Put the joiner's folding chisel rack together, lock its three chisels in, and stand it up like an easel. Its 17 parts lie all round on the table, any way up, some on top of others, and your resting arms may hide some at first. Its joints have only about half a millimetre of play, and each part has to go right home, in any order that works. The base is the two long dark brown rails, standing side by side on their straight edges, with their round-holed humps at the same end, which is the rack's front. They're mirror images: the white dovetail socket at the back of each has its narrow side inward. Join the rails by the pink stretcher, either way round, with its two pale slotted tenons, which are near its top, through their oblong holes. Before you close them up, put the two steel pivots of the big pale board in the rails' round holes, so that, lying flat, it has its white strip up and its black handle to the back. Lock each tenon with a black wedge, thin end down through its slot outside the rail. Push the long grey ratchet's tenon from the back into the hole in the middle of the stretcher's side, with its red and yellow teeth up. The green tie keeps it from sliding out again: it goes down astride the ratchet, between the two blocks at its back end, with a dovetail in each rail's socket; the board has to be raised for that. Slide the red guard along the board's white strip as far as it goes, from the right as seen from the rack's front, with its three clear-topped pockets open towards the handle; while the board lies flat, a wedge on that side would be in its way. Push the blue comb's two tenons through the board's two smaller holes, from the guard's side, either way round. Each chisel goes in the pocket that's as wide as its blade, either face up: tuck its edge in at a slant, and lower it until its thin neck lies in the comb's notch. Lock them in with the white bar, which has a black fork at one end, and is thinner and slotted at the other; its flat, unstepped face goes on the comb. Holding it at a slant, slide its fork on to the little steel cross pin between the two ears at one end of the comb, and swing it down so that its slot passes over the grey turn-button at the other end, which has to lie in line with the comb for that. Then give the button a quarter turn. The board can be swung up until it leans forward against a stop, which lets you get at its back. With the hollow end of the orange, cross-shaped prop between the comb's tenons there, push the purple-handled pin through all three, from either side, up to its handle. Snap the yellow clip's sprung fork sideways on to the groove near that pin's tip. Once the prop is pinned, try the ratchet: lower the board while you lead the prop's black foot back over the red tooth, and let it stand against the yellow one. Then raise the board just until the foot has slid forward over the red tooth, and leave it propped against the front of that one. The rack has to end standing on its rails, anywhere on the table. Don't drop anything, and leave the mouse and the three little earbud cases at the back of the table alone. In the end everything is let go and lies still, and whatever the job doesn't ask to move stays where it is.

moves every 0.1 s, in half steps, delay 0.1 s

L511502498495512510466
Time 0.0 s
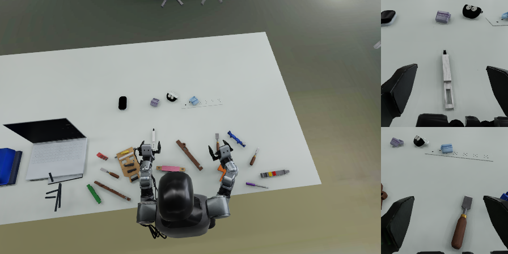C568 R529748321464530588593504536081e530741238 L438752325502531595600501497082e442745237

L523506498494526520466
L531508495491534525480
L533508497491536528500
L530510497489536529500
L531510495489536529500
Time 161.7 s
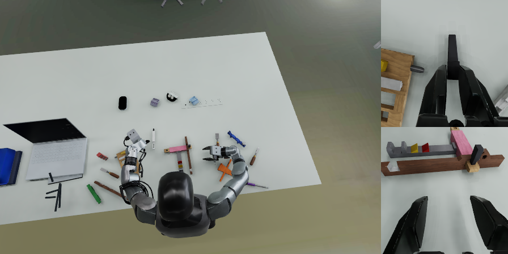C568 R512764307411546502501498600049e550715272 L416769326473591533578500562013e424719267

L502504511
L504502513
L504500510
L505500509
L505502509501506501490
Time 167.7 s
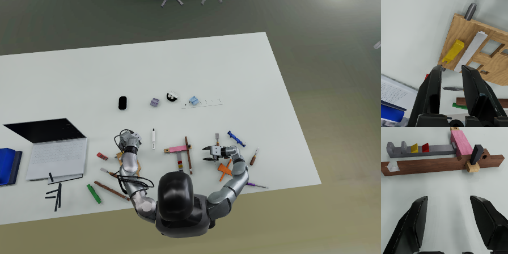C568 R512764307411546502501498600049e550715272 L398759312464593488560513421022e428702276

L476496498478540512500
L476498498481538512500
L480498499487526510500
L483500499490520507500
L484502501493516507500
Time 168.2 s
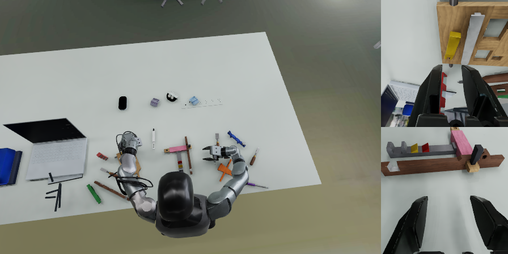C568 R512763307411546502501498600049e550715272 L396761310457589485539503408022e426702275

L483504502493518507500
L483504502491520508500
L486498505496514507500
L487492507500506506500
L487490507
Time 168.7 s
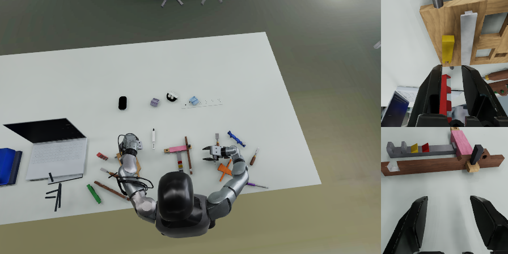C568 R512764307411546502501498600049e550715272 L395763309453587484529497404022e427704275

L489490505
L489490505
L489490505
L487488507
L487488507
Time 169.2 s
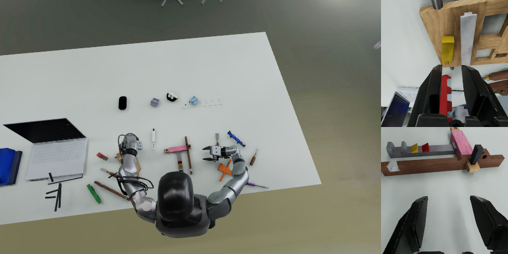C568 R512764307411546502501498600049e550715272 L395764309453587484528497404022e427704275

L489488505
L489490505
L490490507
L487488507
L489488505
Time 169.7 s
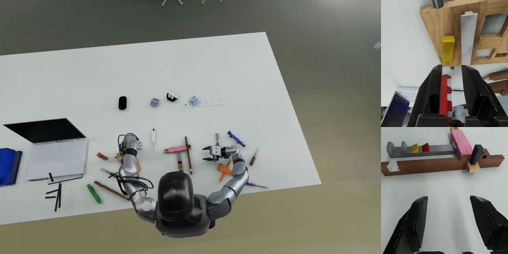C568 R512764307411546502501498600049e550715272 L395763310453587484529497404022e427704275

L489490505
L489490505
L487488507
L489488505
L489488505
